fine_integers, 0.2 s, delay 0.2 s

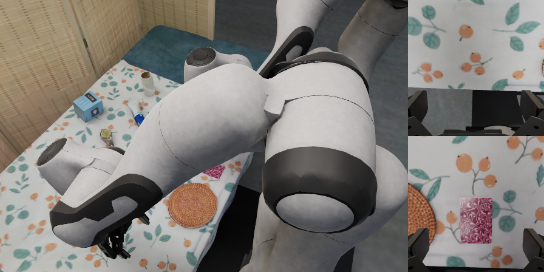R 312 -50 145, 0 0 -100, -2 -100 0, 85. L 335 307 158, -38 1 -93, 0 -100 -1, 85. Camera 69 491 926, 25 -56 -79, -92 -40 0
31229,-4972,14496,-31408,272,22,8478,33451,30730,15786,-30703,31,6051,8486

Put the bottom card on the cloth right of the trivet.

31321,-4921,14481,-31427,276,-46,8500,33476,30727,15772,-30708,31,6057,8500
